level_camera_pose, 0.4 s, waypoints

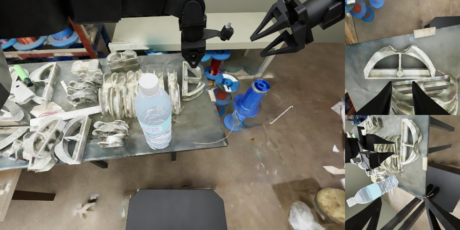R 225 249 350, -70 72 -2, 71 70 2, 65. L 70 347 402, 14 99 -1, -5 0 -100, 29. Base. Camera 456, 0 87 50, 100 0 0
R556562338430572498571570502065 L517587350514599499495500400029 B500500500

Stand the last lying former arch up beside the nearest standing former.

R556562338430571498571570503066 L521608352514599499495500400030
